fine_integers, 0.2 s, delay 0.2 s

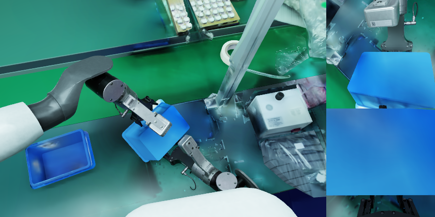R 347 -47 14, 75 51 -42, 56 -83 0, 44. L 430 0 127, 0 -39 -92, -60 74 -31, 0. Camera 107 28 833, 43 -10 -90, -22 -97 0
34736,-4683,1359,-23082,-7008,-14682,4362,43044,-33,12682,9372,-28136,5647,0

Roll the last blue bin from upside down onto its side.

34529,-4894,1961,-22927,-6976,-14878,4441,40754,-1252,13256,9250,-28070,5483,0
